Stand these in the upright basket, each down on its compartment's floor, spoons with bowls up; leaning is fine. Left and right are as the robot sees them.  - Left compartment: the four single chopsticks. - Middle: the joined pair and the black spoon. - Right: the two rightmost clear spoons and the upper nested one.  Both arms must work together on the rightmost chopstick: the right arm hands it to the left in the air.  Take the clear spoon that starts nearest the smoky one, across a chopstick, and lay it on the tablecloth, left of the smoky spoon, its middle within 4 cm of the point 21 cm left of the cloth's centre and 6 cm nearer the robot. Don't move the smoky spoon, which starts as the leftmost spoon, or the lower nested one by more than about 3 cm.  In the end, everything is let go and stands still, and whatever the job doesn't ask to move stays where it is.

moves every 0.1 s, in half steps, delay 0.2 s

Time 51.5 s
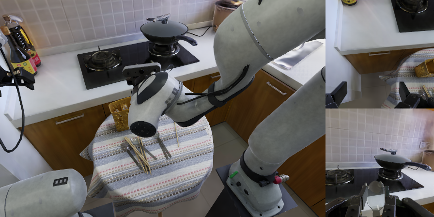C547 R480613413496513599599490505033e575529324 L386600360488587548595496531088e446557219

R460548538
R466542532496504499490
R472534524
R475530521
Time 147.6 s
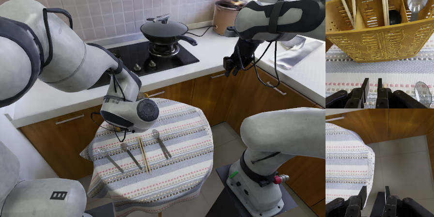C547 R574628419488599512595507531035e595537293 L464680383476587544594509533018e434532303

L526530516479504481500
L527522514483504483500
L524514515485504484500
L519512518489502485500
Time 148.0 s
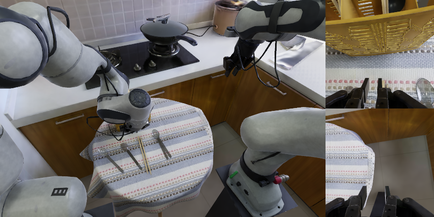C547 R574628419488599512595507531035e595537293 L464687384484594531595506531018e430535312

L519508518490502486500
L519508518490502486500
L520510516490504486500
L520506516492504486500
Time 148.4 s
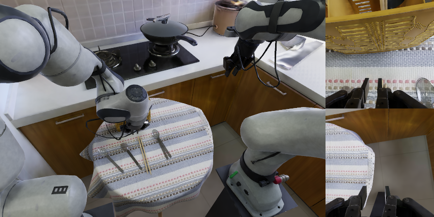C547 R574628419488599512595507531035e595537293 L464690385488596525595504531018e428537316

L520502514496502488500
L520496514497502490500
L523492513499502491500
L523490513500502494500
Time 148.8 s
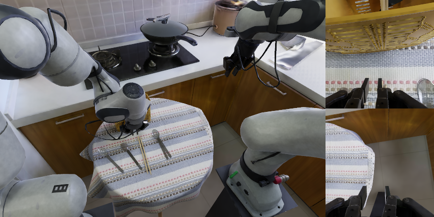C547 R574628419488599512595507531035e595537293 L464693385491597521595503530018e426538318

L520490514500502494500
L518490513500502494500
L517490513500502494500
L517490513500502494500
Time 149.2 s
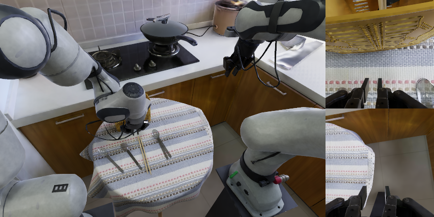C547 R574628419488599512595507531035e595537293 L465693385491597521595502530018e426538319

L517490513500500494500
L517490513500500494500
L517490513500502494500
L517490513500502494500
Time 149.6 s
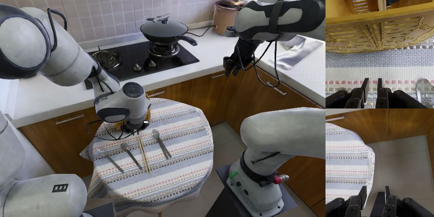C547 R574628419488599512595507531035e595537293 L465693385491597521595502530018e426538319

L515490512502502494500
L515490512502502494500
L515490512502502494500
L517490513502502494500
L515492512502502494500
L513492511502502494500
L513496511502502494500
L513498511502502494500
L513506511502502494500
L513510511502502494500
L514518514502500494500
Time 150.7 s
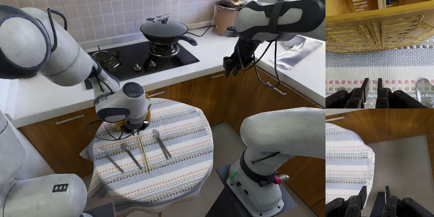C547 R574628419488599512595507531035e595537293 L465693385491598520595502530018e426539319

L515522516503500493500
L517524517503500493500
L520524516503500493500
L520520516504500495500
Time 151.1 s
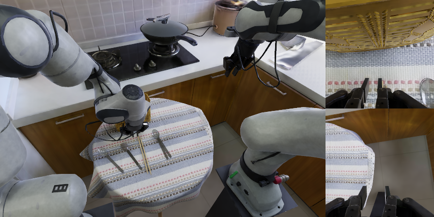C547 R574628419488599512595507531035e595537293 L464696385491598520596502529018e425540322

L522514517504500495500
L520508516504500495500
L518506513504500495500
L514506509502500494500
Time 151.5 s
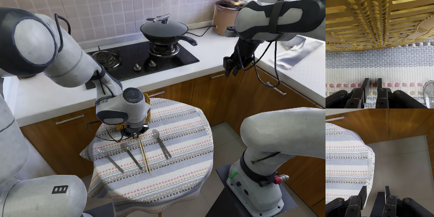C547 R574628419488599512595507531035e595537293 L464699385492598520596502529018e425542325

L510506508502500494500
L509506505502500494500
L506506502500498494500
L506506500
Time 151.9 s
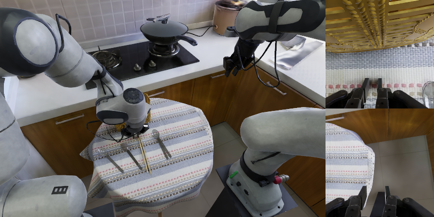C547 R574628419488599512595507531035e595537293 L464699385492597521596502529018e425542325

L507506498
L509506493
L511506487
L512506485
L514506480
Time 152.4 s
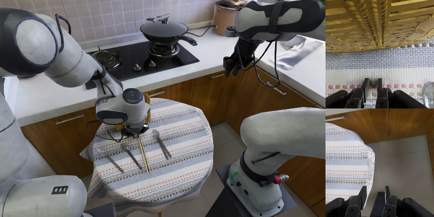C547 R574628419488599512595507531035e595537293 L464700385492597521596501529018e425542326

L516506474
L516506474
L515506471
L516506470
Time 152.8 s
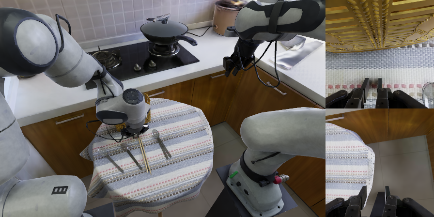C547 R574628419488599512595507531035e595537293 L464700385492597522595501530018e425542326

L516506470
L516506470
L515506471
L515506471
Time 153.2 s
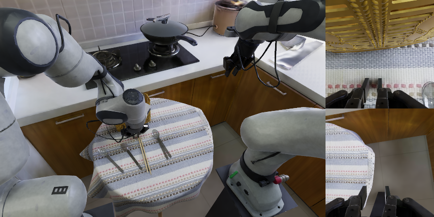C547 R574628419488599512595507531035e595537293 L464700385492597522595501530018e425542326

L515506471
L515506471
L515506471
L515506471
L515506471
L515506471
L515506471
L515506471
L515506471
L511502483
L507500492
L504498500
L504498501
L505490504
L508484507
L512482509
L517482511
L517484511
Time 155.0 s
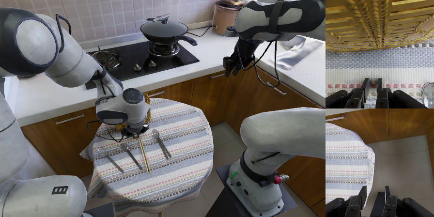C547 R574628419488599512595507531035e595537293 L465700385492598521595501530018e425542326

L517486511
L515488512
L513488511
L513488511
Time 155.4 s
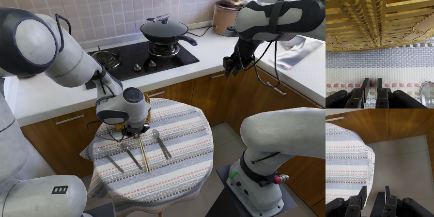C547 R574628419488599512595507531035e595537293 L465699385493598520595501530018e425542325

L513488511
L513488511
L513488511
L511490511
L509492505
L507494503
L506494500
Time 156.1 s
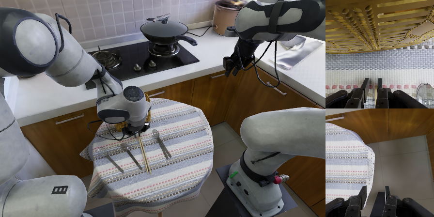C547 R574628419488599512595507531035e595537293 L466699387493598520595500530018e425542325

L506494500
L504494500
L504494500
L504494500
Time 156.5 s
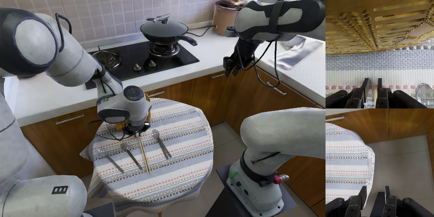C547 R574628419488599512595507531035e595537293 L466698387494598520595500530018e426542325

L504494500
L504494500
L503496499
L501496498
L498496499
L498496499
L496496500
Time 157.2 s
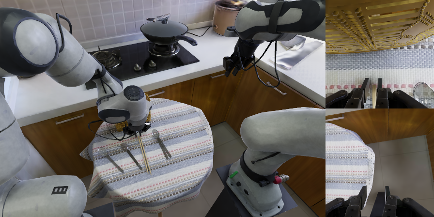C547 R574628419488599512595507531035e595537293 L467698387494598520596499530018e426542325

L496496500
L496502500
L496506500
L496508500
L494512500
L492512499
L492512499
L491510496
L487510495
L488510493
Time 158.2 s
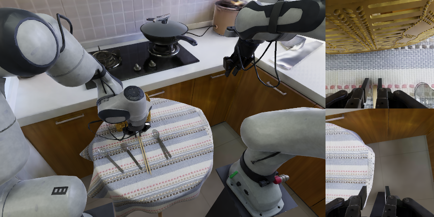C547 R574628419488599512595507531035e595537293 L467699387494598520595500530018e426542326

L486510491
L490510488
L493510485
L495510479
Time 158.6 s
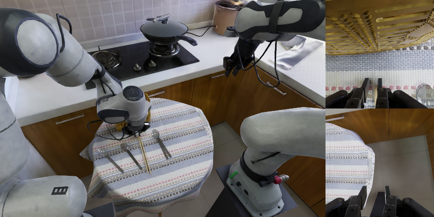C547 R574628419488599512595507531035e595537293 L466699387494598520596500530018e426543326

L499508474
L499508474
L499508474
L498506471
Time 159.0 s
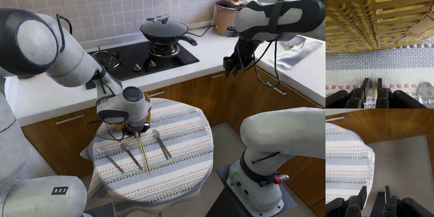C547 R574628419488599512595507531035e595537293 L466699386494598520596500529018e426543326

L496504477
L496504477
L493504478
L492504482
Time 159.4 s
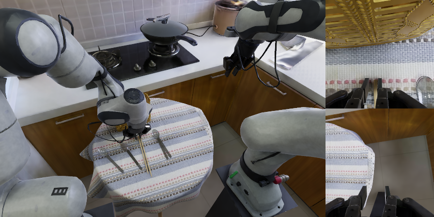C547 R574628419488599512595507531035e595537293 L467700384494598520596500529018e426543326

L491504484
L492502486
L492502488
L492502488
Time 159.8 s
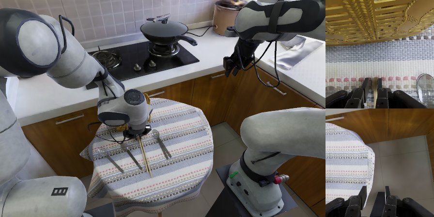C547 R574628419488599512595507531035e595537293 L468700383494598520596500529018e427543326

L490502488
L490502488
L492502488
L491502490
L493502491
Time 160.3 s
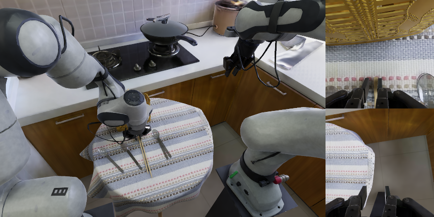C547 R574628419488599512595507531035e595537293 L468700383494598520596499529018e427543326

L493502491
L491502490
L491502490
L491502490
L493502491
L493502491
L493502491
L493502491
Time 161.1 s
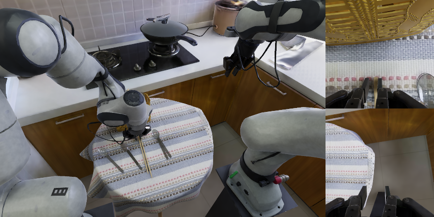C547 R574628419488599512595507531035e595537293 L468700383495598521596499529018e427543326

L493502491502498501481
L493502491502498501481
L493502491499500502483
L496502492499500502495
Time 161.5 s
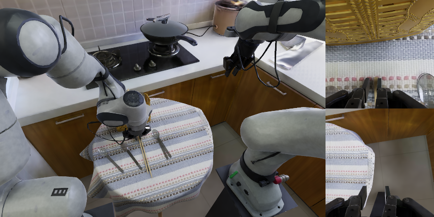C547 R574628419488599512595507531035e595537293 L467700383495598521596499529011e427542325

L496502492499500502495
L496502492499500502495
L496502492
L496502492
L496502492
L496502492
L496486492
L498472493
L500448487501500503495
